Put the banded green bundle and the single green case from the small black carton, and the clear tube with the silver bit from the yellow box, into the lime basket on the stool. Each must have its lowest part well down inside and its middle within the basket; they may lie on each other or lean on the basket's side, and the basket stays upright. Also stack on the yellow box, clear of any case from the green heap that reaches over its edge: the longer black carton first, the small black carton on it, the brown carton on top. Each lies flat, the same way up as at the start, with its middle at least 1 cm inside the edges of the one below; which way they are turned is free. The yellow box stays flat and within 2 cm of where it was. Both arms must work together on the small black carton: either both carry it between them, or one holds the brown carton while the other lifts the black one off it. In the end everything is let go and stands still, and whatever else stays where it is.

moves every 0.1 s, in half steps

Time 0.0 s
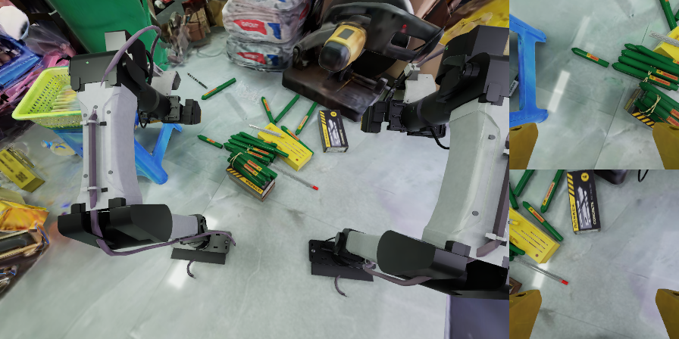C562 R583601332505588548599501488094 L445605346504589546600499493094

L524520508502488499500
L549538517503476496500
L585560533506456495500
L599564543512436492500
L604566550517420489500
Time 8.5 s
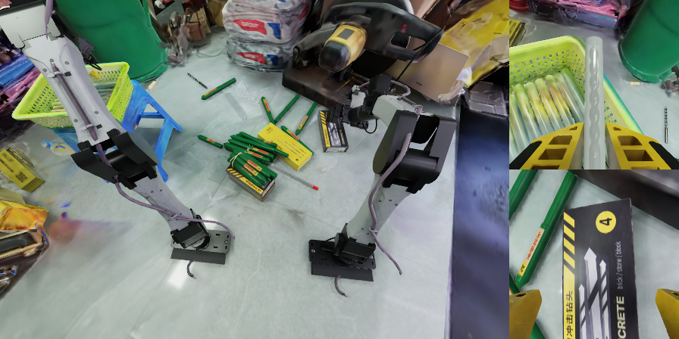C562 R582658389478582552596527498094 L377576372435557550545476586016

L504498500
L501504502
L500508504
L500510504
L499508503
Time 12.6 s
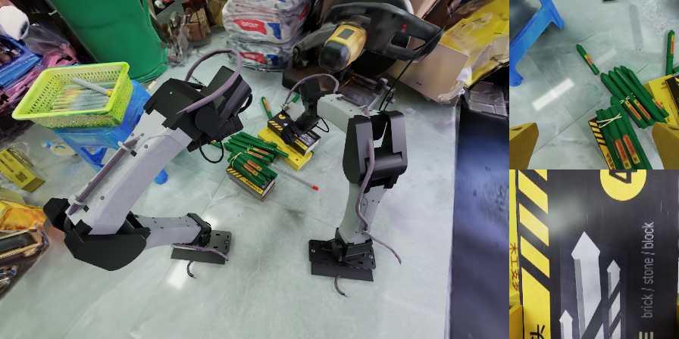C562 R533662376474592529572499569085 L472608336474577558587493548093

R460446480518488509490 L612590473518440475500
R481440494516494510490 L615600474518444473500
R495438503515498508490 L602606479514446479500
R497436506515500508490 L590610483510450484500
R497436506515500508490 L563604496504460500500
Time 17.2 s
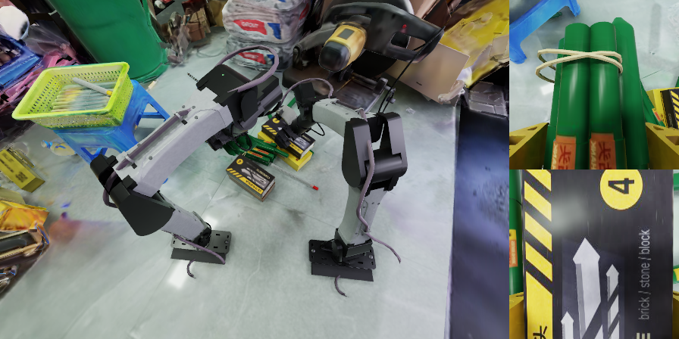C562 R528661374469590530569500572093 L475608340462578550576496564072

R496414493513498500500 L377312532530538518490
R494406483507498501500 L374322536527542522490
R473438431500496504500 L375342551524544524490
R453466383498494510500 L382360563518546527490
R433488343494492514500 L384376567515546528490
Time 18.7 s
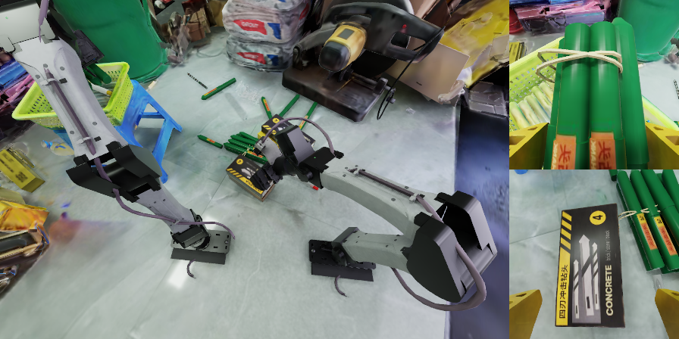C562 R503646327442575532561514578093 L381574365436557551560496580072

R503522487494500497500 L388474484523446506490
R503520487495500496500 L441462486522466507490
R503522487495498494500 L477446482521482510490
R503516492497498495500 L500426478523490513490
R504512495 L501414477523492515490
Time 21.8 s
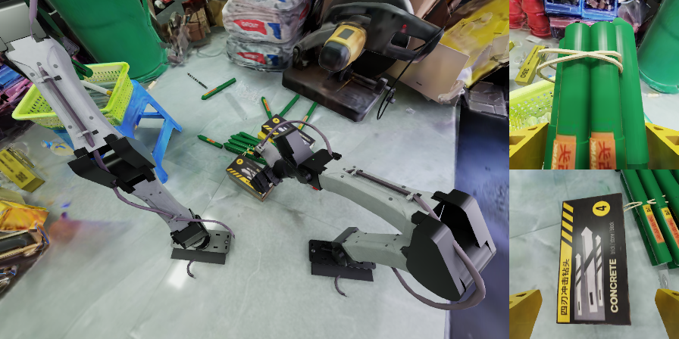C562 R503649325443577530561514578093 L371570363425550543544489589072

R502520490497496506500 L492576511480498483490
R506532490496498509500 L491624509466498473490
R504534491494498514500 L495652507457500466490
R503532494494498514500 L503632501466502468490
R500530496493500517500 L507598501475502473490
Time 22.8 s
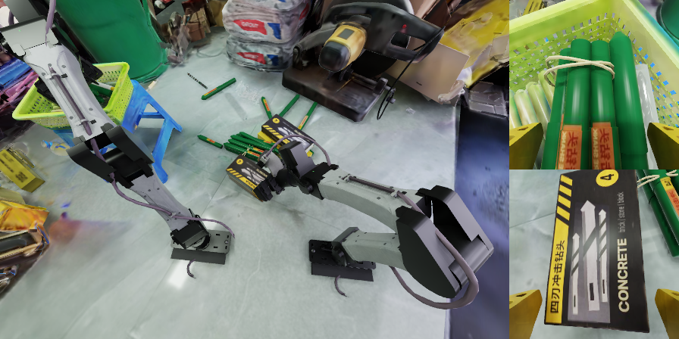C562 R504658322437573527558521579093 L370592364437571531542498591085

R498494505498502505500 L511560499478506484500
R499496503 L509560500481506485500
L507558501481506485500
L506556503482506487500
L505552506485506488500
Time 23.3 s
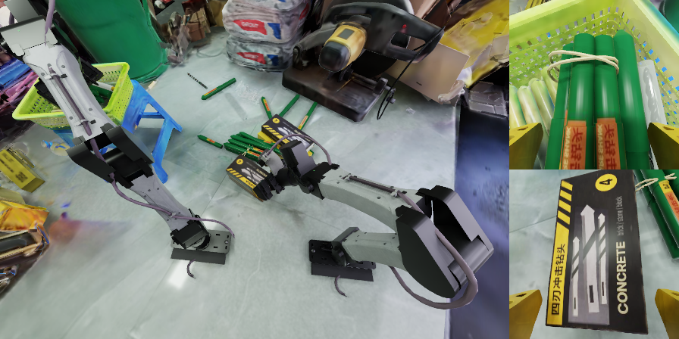C562 R503658323436572526558522578093 L370593363437572529541499591086

L509510504495506498500
L511472499505506506500
L513440500515506517500
L515414499524508524500
R493496490504500498500 L577410505523532522500
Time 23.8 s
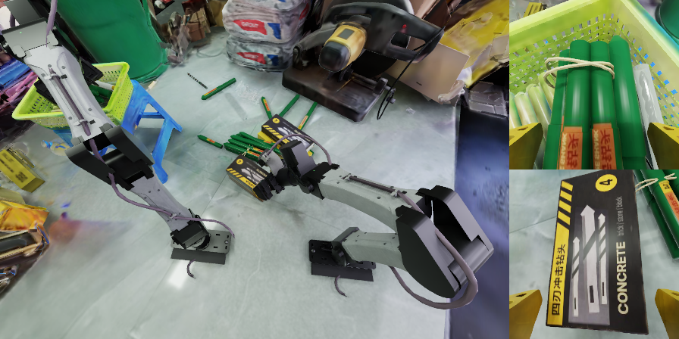C562 R503658323436572526558523578093 L370592365436570532544499590086

R483492480508498498500 L645406511520554517500
R484496481514500493500 L693410508512572510500
R490500489520500490500 L708418514511582503500
R496506497521502489500 L703442510504584498500
R499508498521502489500 L700458509500584496500
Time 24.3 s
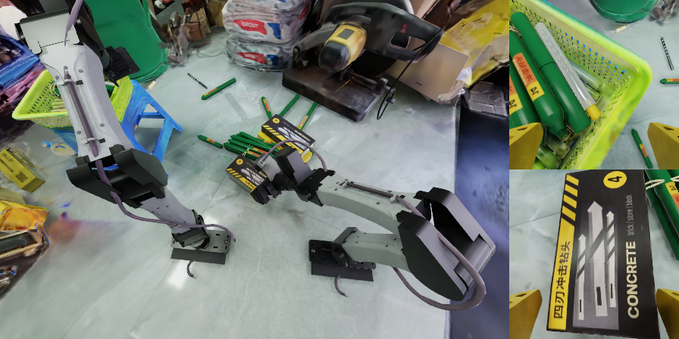C562 R501659321439573532559514580093 L405585367457571556580501560086

R503520501521500485500 L687470500499586498500
R507532501521500480500 L675472490501588502500
R507528501516500483500 L657480473502590504508
R509522500511500486500 L644488464500594504508
R505510502506500490500 L626500457501596506500
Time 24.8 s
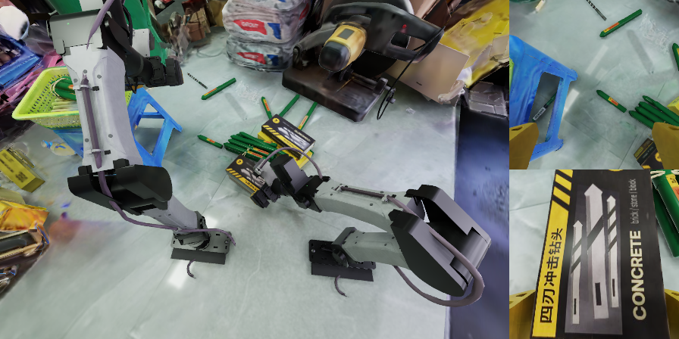C562 R502664320444574538560505580093 L435591366493580560600503508093

R501504502507500492500 L618506455502598508500
R501502502506498495500 L610512452502600508500
R498500501506498495500 L605512450504602507500
L597524457503602505500
L593536463503602505500
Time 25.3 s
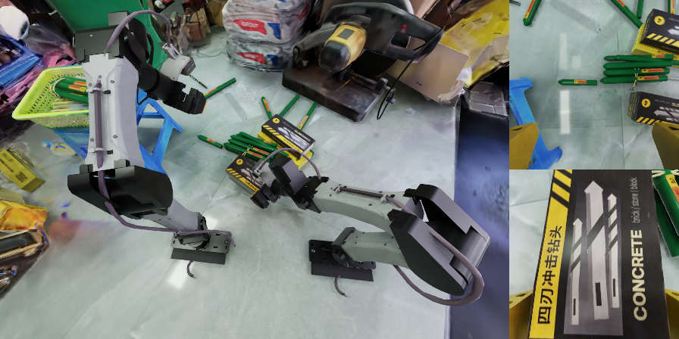C562 R502664320446574539559501580093 L452603358525587543586501449093

L588540466503602505500
L582546467502602504500
R498498501500500500478 L575554470501602502500
R498498501500500500478 L571558472501600502500
R498498501498500501485 L567560472501600502500
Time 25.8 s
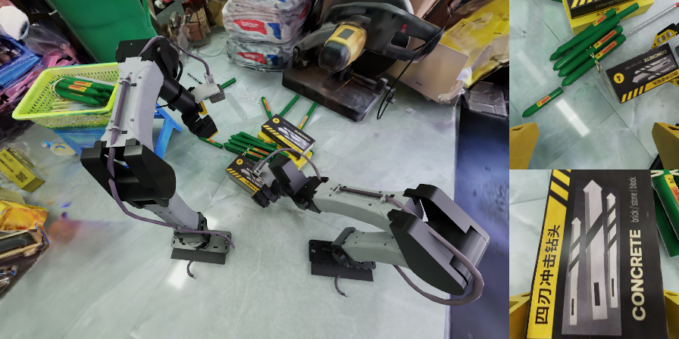C562 R502664320446574540559500580086 L466618351541591510539493408093

R498498501499500503486 L562562472501600502500
R498498501499500503486 L552564475504600503500
L547568478505598506500
L544568480505598506500
L542568481505598506500
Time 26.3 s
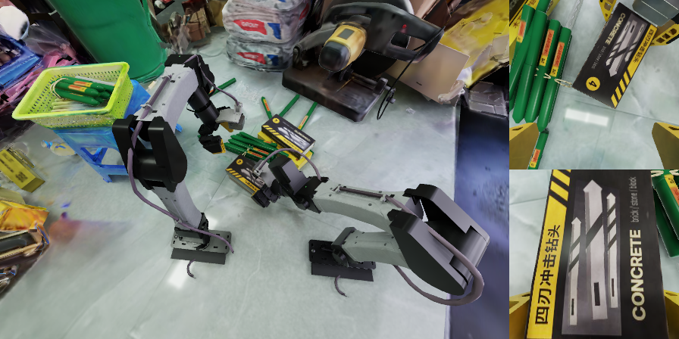C562 R502664320446574540559500580086 L476635345534591478477486404093

L535568480502588508500
L528564476498578510500
L515556481497550511500
L507550487497528511500
L503528496502512508500
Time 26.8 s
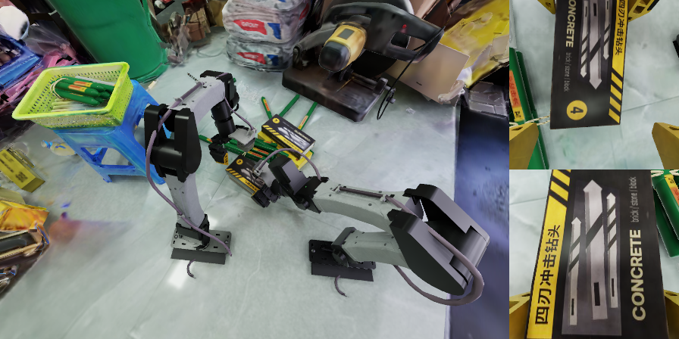C562 R502664320446574540559500580086 L480649340517590459444474421093

L505510504506506503500
L506496508510504502500
L507494510511502499500
L509494509511502499500
L509494509511502499500
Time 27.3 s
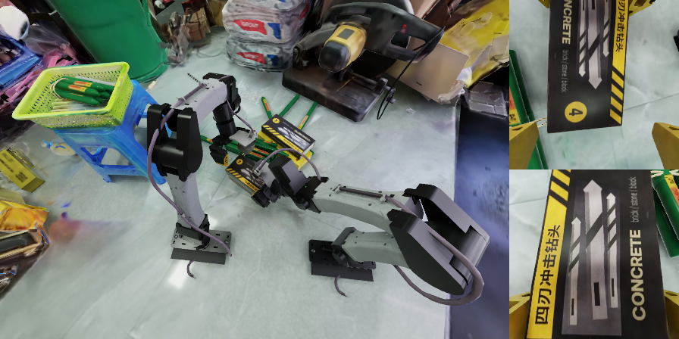C562 R502664321446574540559500580086 L480650340515590459443474422093

L507492505508502498500
L504492503506500499500
L502492504
L501490502
L500490500
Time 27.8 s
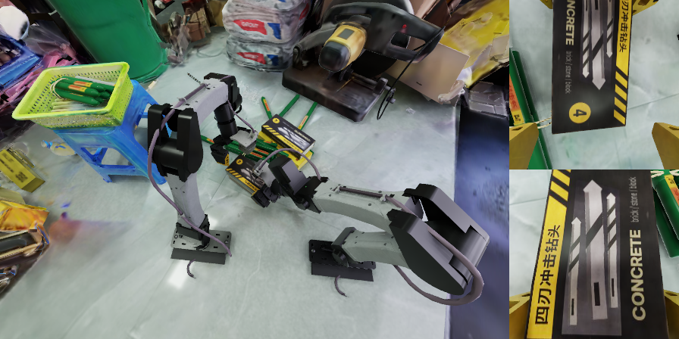C562 R502664321446574540559500580086 L481650340514591460442475422093

L500492500
L500496500
hold
hold
hold
L504510503501504502500
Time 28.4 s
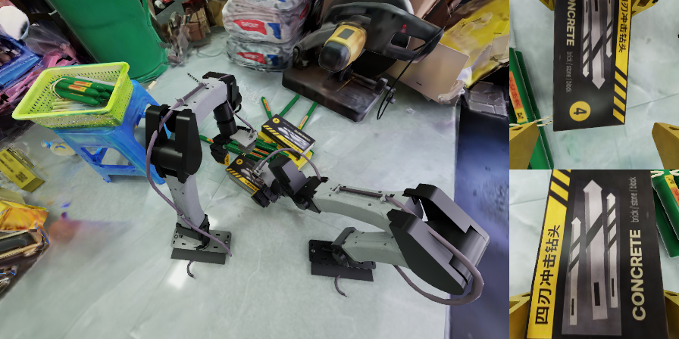C562 R502664321446574540559500580086 L481649340515591462442477422093

L505520504501510502500
L503534501500508500500
L499548498497506499500
L496550493496504500500
L496548493496504500500
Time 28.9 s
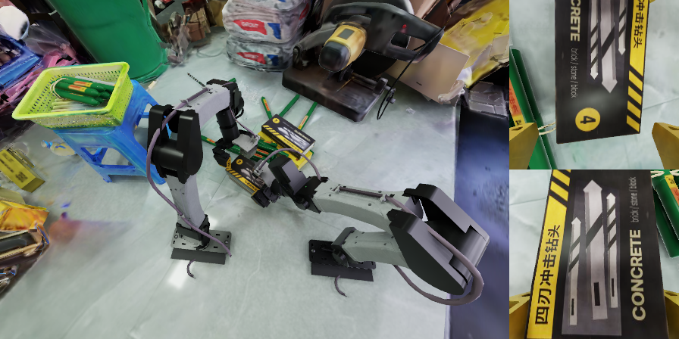C562 R502664321446574540559500580086 L481656341514592464440479423093

L497534495494504501500
L497520495494504501500
L498514496495504498500
L498514496495504498500
L499514498496504500500
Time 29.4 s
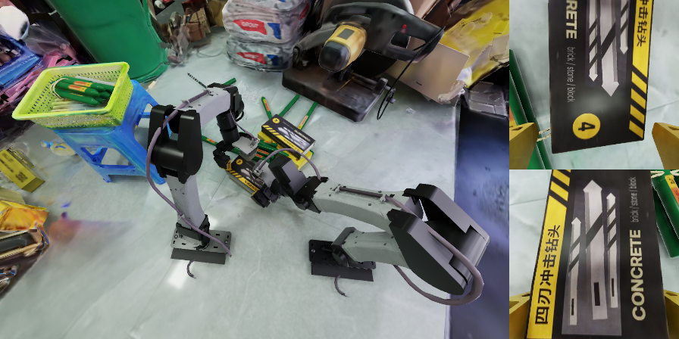C562 R502664320446574540559500580086 L481658340514592464440479423093

L500512500
L500512500
L500510500
L500508500
hold
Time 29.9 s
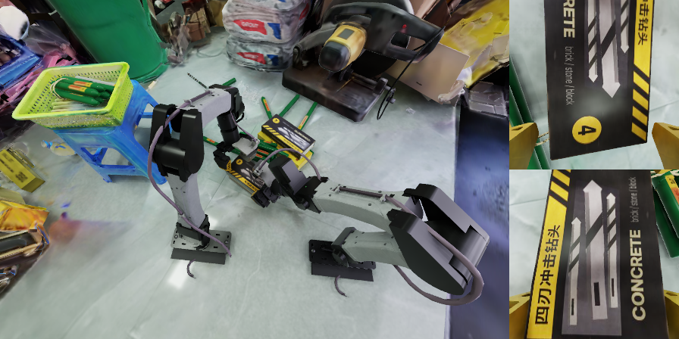C562 R502664320446574540559500580086 L481659340513592462439477424093

L495492494505500497500
L488484486511500494500
L484488486513498491500
L487484496520496487500
L493494499520496483500
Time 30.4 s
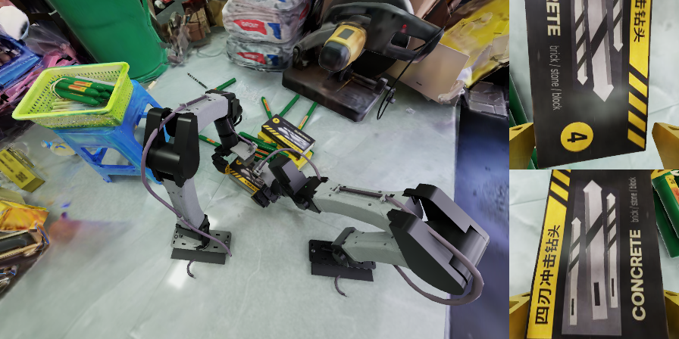C562 R502664320446574540559500581086 L480661338516593467437484424093

L499502494516496483500
L503512494517498480500
L504518495519498479500
L502506495514498484500
L500492496508498489500
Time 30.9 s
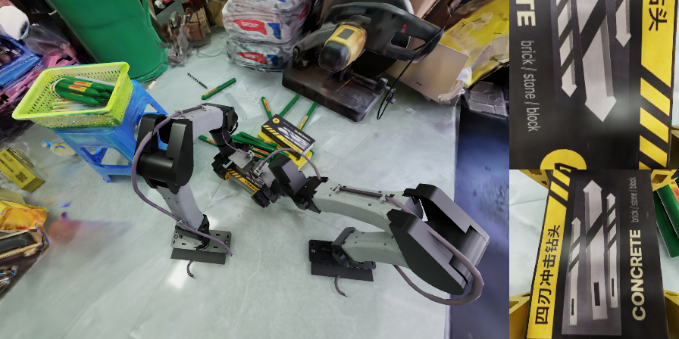C562 R502664320446574539559500581086 L480667337523594475436496424093

L503482501505496493478
L501482502505496493478
L498480501503496494484
L499480503503496494485
L499482503504496495485
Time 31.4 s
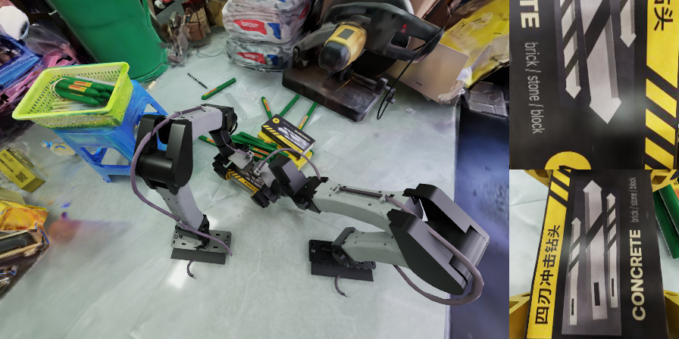C562 R502664320445574539558501581085 L480667337524594476436496423087

L502482504504498495490
R504500503 L502484504504498495490
R504502500 L505486504503500494490
R504504500 L506490503
R504504500 L506492503
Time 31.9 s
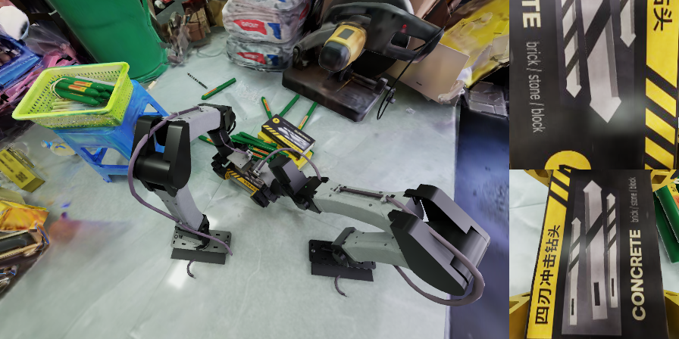C562 R501663320444573539557500582085 L479666337525594477437498422087

R506506499 L506492503
R505504502 L506494503
R505506502 L506494503
R505506502 L506494503
R504506500 L506494503
R504504500 L506496503
R503504501 L506496503
L506496503
L506496503
L505496502
L505496502
L505496502
L505496502
L505496502
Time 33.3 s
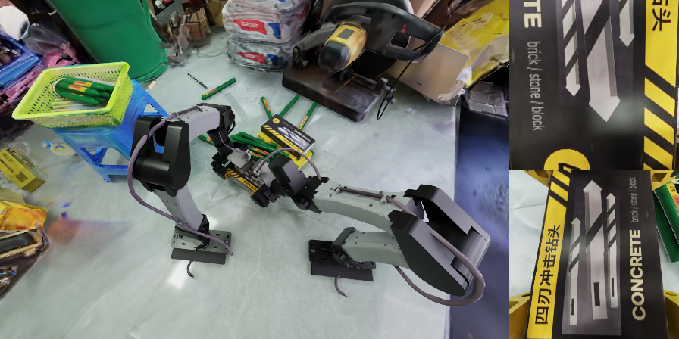C562 R501663320444573540558500581085 L479666337525594478437499422086

L505496502
L505496502
L505496502
L505498502
L504498503
L504498503
L504498503
L503498501
L503498501
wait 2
R492440511506500503490 L506454517505500497490
R485380523512500510490 L512408532512498496490
R511354551515488512490 L533390546510490497490
R539358572513476511490 L549400551504478500490
R564384589507462510490 L563422557498466501490
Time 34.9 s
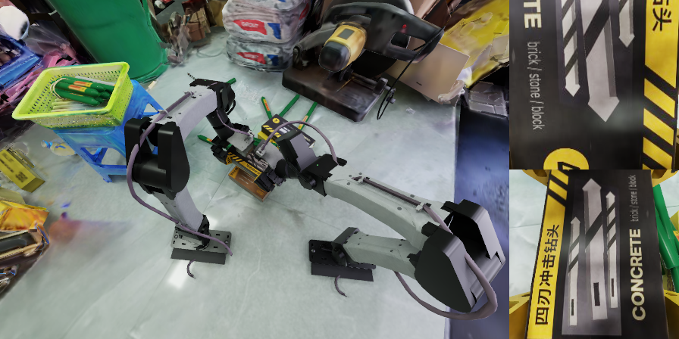C562 R507644329445573540555495584085 L484646345529595485441506419085

R571406598503456510490 L570442556492458502490
R579436610504452512490 L577472566488456502490
R582454620504452512490 L580490571487454505490
R588474626506452512490 L589508576489456506490
R590490631510454511490 L593518576491456505490
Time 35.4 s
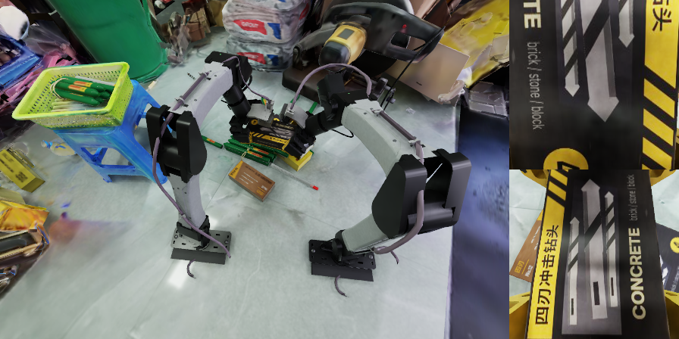C562 R526634352437575518528500596086 L499638360535593491469503405085

R593502632512456510490 L595524575494458505490
R594506634514456511490 L596526577497458506490
R573522611514466511490 L575542563497468508490
R554540587517476511490 L554560548501476511490
R528564546509488509490 L525590518495488516490
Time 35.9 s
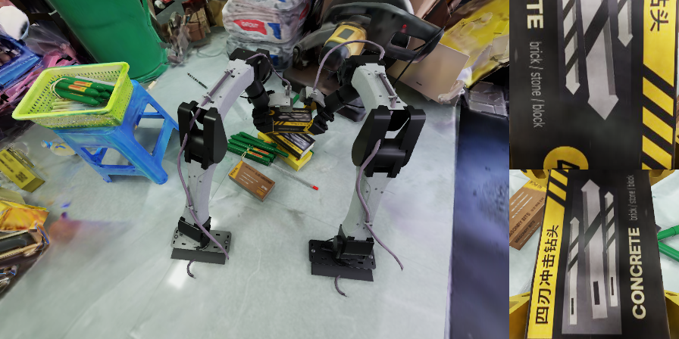C562 R541640372432574502505502600086 L514642374538593498491501400086

R515580517502494508490 L511612494490494519490
R510572502498496505490 L503606485490496519490
R504558498498496505490 L496596479488496520490
R502536504505498504490 L495576487494498519490
R504526507506498503490 L497568490496498518490
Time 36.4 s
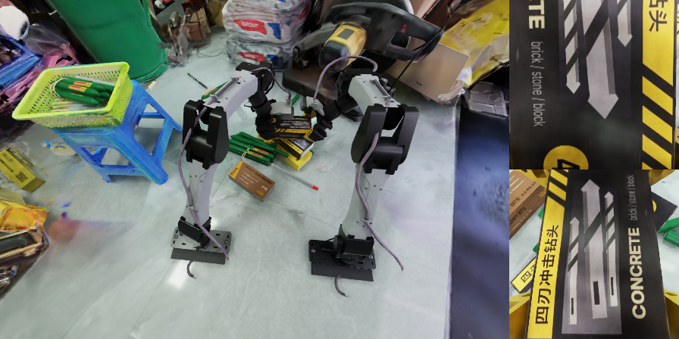C562 R542650372431573500504504600086 L515653374537593496492499400085

R503518505506498503514 L496560488496498518514
R501510506506498503509 L494552489496498518509
R501508506506496503507 L494550488494498519507
R492498506517488502500 L477560494493490526500
R488492508522484504500 L470566498493488531500
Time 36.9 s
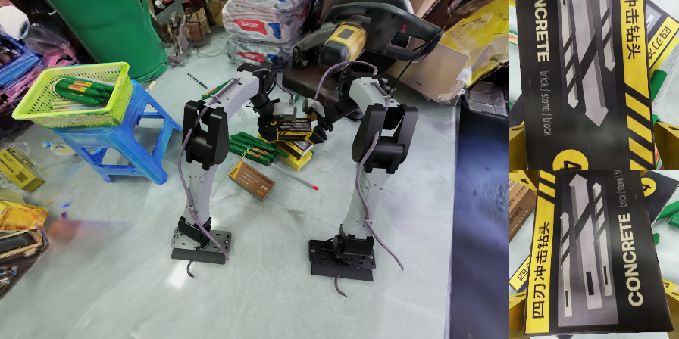C562 R544653372432573499511512599093 L519651372542590495487501401094

R490492507522482504500 L470568498493486531500
R490488507522482504500 L470566498493486531500
R489488506522482504500 L467564497492488529500
R491462505526484502500 L467526501501490524500
R493434504531488500500 L471490506509492518500
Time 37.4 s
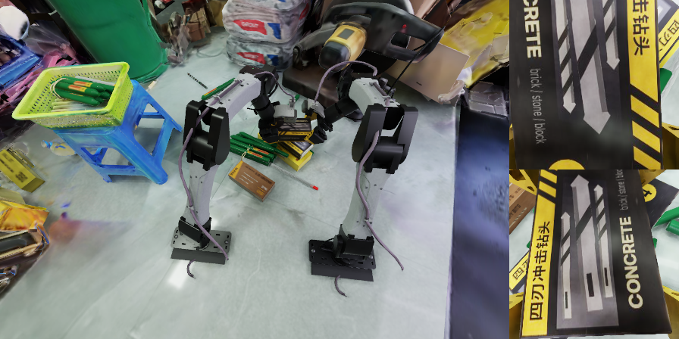C562 R544653373431572500507506600093 L518654372539592496490500400094

R496414502533492499500 L477460507514494511500
R497394499535494498500 L477436507521494505500
R497374495531498500500 L449420506521492505500
R495364491527500500500 L425410507518490504500
R450408443504512503500 L384420502514474506500
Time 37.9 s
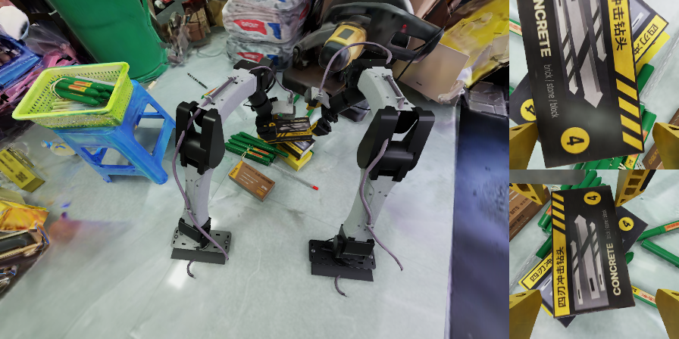C562 R544637372432572511508492599093 L514645369538592500493503400094

R405454394485526506500 L352436498513460507500
R376486357468538508500 L328454494511444508500
R381498352460548505500 L326462498511436508500
R398504364454556503500 L322468495509432509500
R403510370454562503500 L322472495507430510500
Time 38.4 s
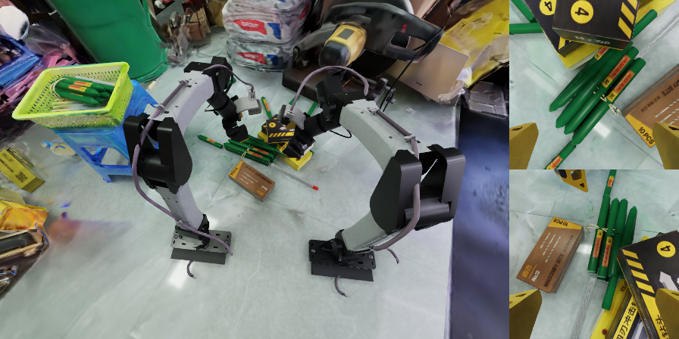C562 R518635346431571516526504596093 L484638364537592513528502404094

R410538378454564503500 L323472493506430512500
R418562385452566502500 L325474492506430512500
R440588419456560498500 L348476493506440512500
R455600449464554492500 L368480494505450513500
R474594484480540488500 L411486499505468513500
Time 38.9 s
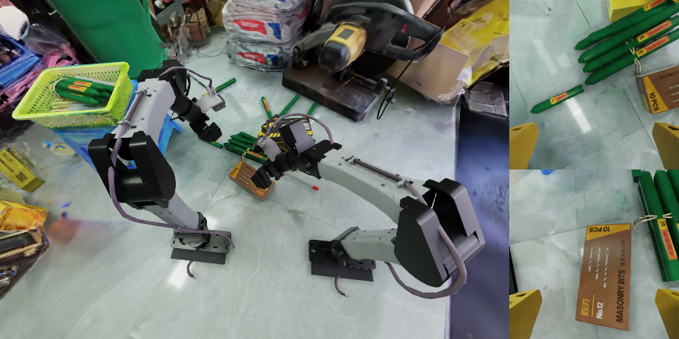C562 R500648327433572519551525582093 L458634362530592526561502421094

R479588504493528486500 L441492499503480514500
R497560511497518486500 L461494498503488514500
R505534506500510487500 L463494499503490514500
R507510505503506492500 L463492499505490513500
R505504504503502494500 L462492500505490513500
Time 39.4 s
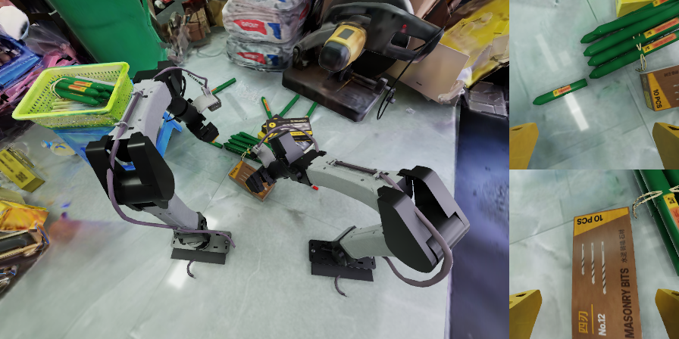C562 R498657327438576522559526576093 L456634362528592527564503423094

R504504503503502494500 L467492501505492513500
R504504503506500495500 L477496503503496510500
R503502501504500495500 L488500504501498506500
L493498504
L497498504
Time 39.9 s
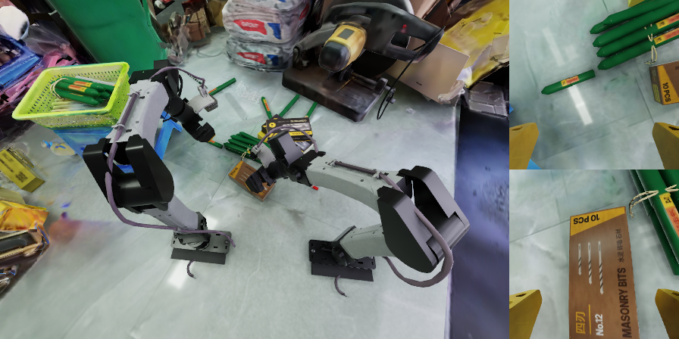C562 R498657328440576524561523576093 L452633362523593528566506425094

L499498503
L502498504
hold
hold
hold
hold
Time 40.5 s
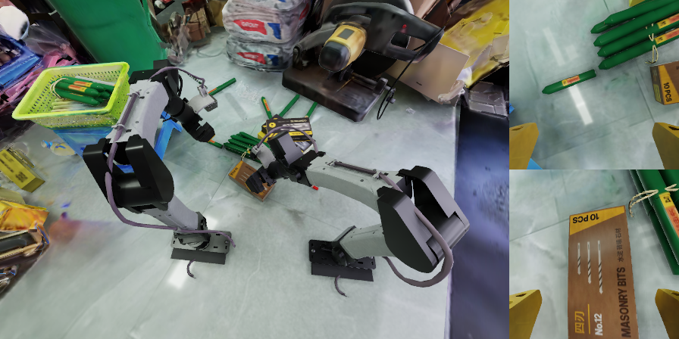C562 R498658327441577524560523576093 L452633362523593528566507425094

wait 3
R492516502499496498500
R485532506499492498500
R478550509498494496500
R476558510497496495500
R477556507
R482552509
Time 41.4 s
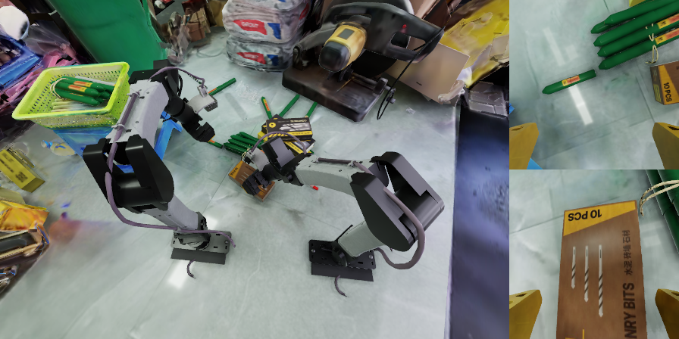C562 R494666329441578522558522579093 L452633362523593528566507425094

R488534502499500494500
R489524492500502491500
R488524495511502486500
R491532500518504477500
R491540505519502476500
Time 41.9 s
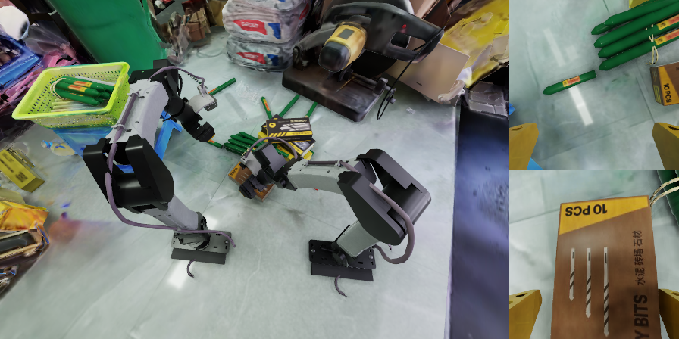C562 R491671328448581528558511580093 L452633362523593529566507425094

R495544507518502475500
R498536505511502483500
R501524506506502490500
R501512506503502496474
R500512504501502497474
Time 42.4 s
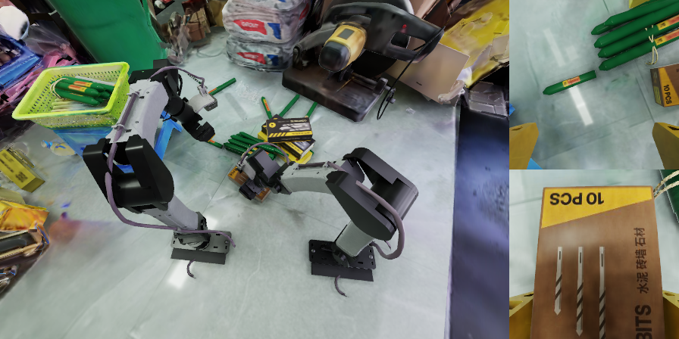C562 R491675329455583534560500580082 L452633362523593529566507425094

R497510499497500499486
R497510499497500499487
R497510499497500499487
R497510499
R498510501
R484450513505500506490
R469392527511500512490
R487344540512504514490
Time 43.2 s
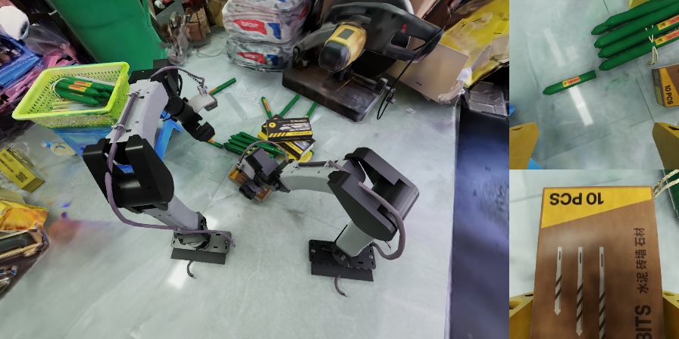C562 R492673328459586530559500580081 L452633362523593529566507425094

R501302558518508518490
R505266579525508527490
R508250593530508532490
R524262594529506530490
R538282591529504526490
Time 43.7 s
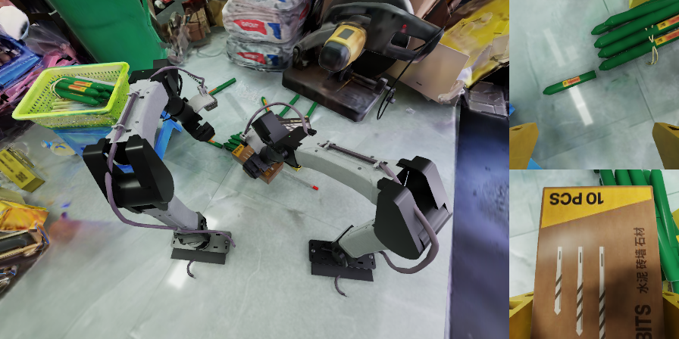C562 R499645338460585534564500576081 L452633362523593529566507425094

R558330603524504519490
R573368615522502516490
R586414622518502513490
R591454620514500511490
R583472604514496509490
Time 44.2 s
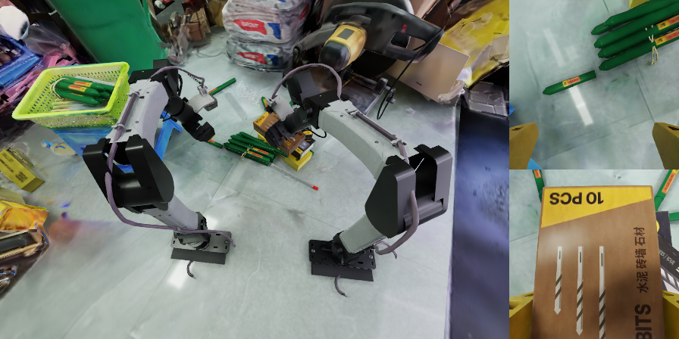C562 R519637360462585538571500570081 L452633362523593529566507425094

R570466597518494509490
R542462577521490510490
R521462563522488511490
R504456543522490511490
R500452530518494509490
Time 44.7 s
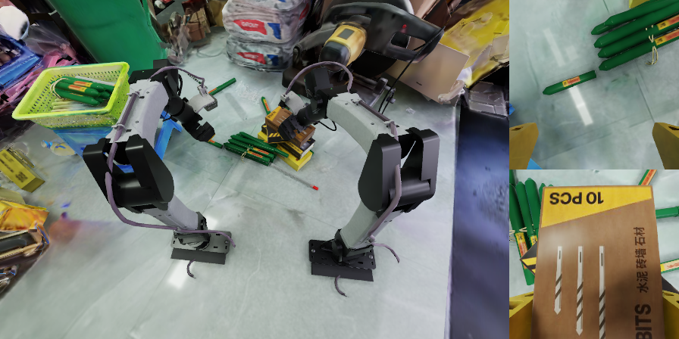C562 R528642370461584538569499572081 L452633362523593529566507425094

R500450522515498508490
R502450521514498509490
R501450520514498509490
R501450520514498509490
R499450521513500507490
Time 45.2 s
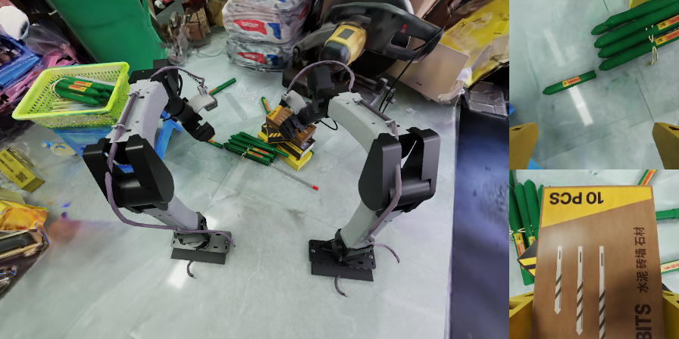C562 R528641371460583540569498573081 L452633362523593529566507425094

R495456516513500507490
R493468508509498504490
R496482500
R499484498
R499484498
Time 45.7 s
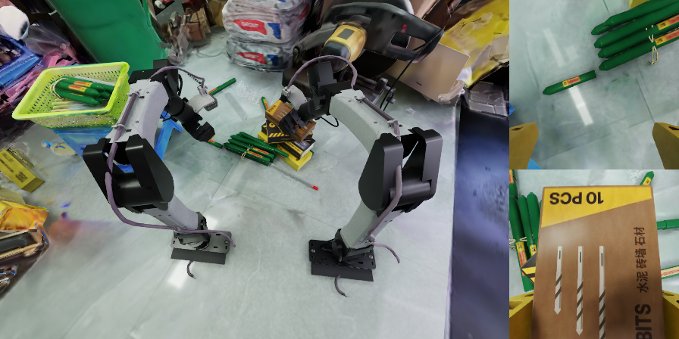C562 R528638373458580542568498573081 L452633362523593529566507425094

R499486498
R502488499
R501488497
R501490497
R500492500
hold
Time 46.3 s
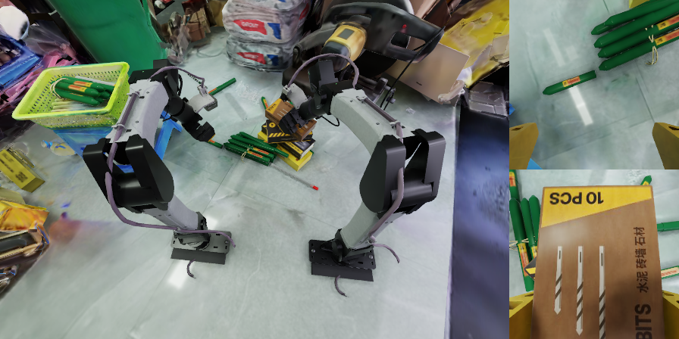C562 R528636372458580543568497573081 L452633362523593529566507425094

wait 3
R499528503493500499490
R500552504486500498490
R500564504483500498490
R498574505480500497490
R499570503482500496490
R500558500485500497490
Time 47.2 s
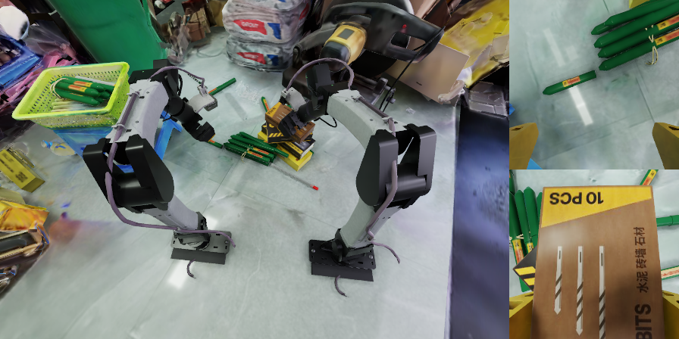C562 R528641373458582539568500573081 L452633362523593529566507425094

R500544500487500497514
R500540500490500498514
R500540500490500498510
R505558488484502495500
R509562486481502494500
